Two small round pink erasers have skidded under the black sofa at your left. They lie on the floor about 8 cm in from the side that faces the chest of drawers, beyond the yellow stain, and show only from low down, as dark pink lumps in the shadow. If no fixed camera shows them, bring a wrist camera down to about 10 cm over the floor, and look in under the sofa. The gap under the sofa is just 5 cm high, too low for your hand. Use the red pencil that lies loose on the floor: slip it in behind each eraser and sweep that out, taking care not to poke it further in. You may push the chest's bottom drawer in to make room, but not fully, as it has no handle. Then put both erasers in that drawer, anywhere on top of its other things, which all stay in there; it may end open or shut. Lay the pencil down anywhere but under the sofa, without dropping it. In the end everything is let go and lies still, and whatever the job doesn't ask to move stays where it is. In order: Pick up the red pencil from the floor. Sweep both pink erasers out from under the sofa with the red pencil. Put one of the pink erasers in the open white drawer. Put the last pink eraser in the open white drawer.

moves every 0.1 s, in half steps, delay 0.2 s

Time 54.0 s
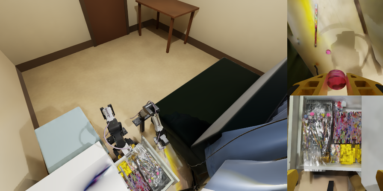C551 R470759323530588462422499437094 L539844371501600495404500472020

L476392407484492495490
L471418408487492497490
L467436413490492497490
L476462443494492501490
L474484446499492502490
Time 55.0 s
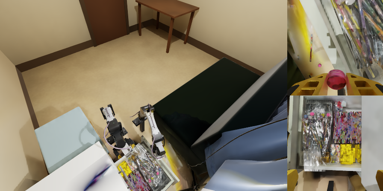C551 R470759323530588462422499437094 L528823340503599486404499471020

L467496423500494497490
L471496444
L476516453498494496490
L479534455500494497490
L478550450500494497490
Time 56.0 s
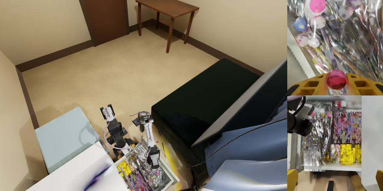C551 R470759323530588462422499437094 L520835321503599484405498469020

L491542511507498498490
L493530509505498497490
L493524509505498497490
L493522509
L493526509
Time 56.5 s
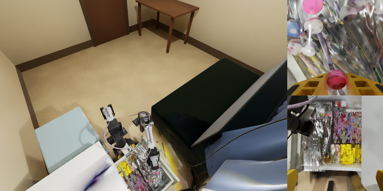C551 R470759323530588462422499437094 L520841321503599485405498469020

L494530511
L494530511
L493524512
L493518512
L494512511
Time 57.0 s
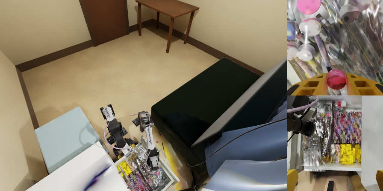C551 R470759323530588462422499437094 L520844321503599485405498469020

L494510508
L494510508
L494510508
L494510508
L498506506
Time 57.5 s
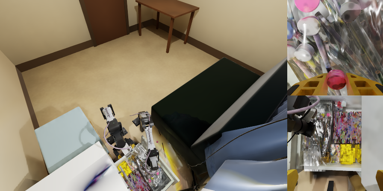C551 R470759323530588462422499437094 L519845321504599486405499469020

L500504503
hold
hold
hold
L500500500500500500517
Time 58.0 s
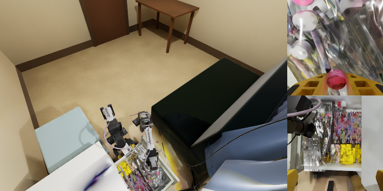C551 R470759323530588462422499437094 L519846322505599487405500468020

L500500500500500500517
L500500500500500500512
hold
hold
hold
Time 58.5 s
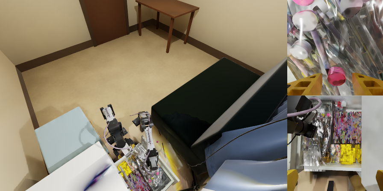C551 R470759323530588462422499437094 L519846322505599487405500468035

L503454502
L508410506
L517372514
L530334501482500496500
L528354487477502497506
L539388505480502497506
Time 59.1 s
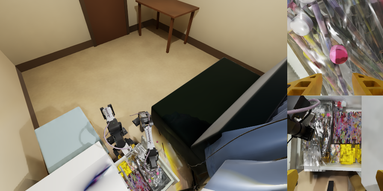C551 R470759323530588462422499437094 L518838329503600496405501468035

L541426535488504499500
L542442563494504501500
L541450573496504502500
L539456577494506501500
L537462575494506501500
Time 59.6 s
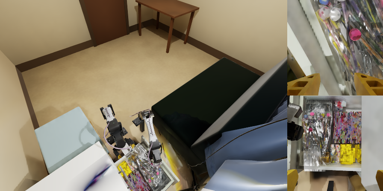C551 R470759323530588462422499437094 L526827337504600493406501466041

L537472573494508501508
L537478570492508501508
L535484571493508502500
L529500566493508502500
L525514558492508501500
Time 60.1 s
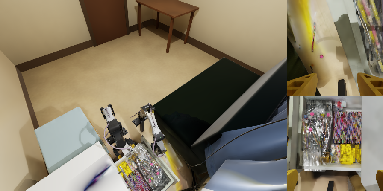C551 R470759323530588462422499437094 L533827355503600496406502465048

L519524556493508502500
L513534551495508503500
L511540541493508502500
L508546535493508502500
L504526521495506503500
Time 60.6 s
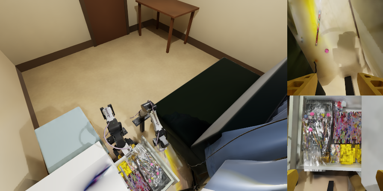C551 R470759323530588462422499437094 L538838367503600496406502466048

L504532521496506505500
L503550522496506505500
L503570535501504506500
L496550530502504507500
L499546527501504506500
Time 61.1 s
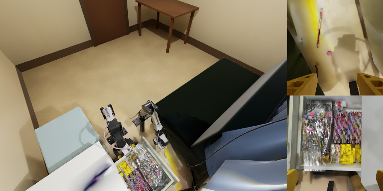C551 R470759323530588462422499437094 L539849373504600495406502467048

L504552524496504505500
L504568534499504504500
L496550530502504507500
L497548526501506506500
L507552521498506503500
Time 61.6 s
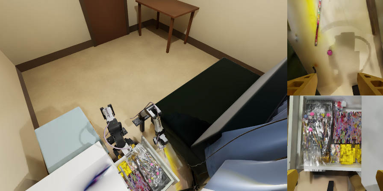C551 R470759323530588462422499437094 L539862380502600498406502466048

L505568532499504504500
L498548529501504506500
L499548527501504506500
L507554523498504503500
L508568532499504504500
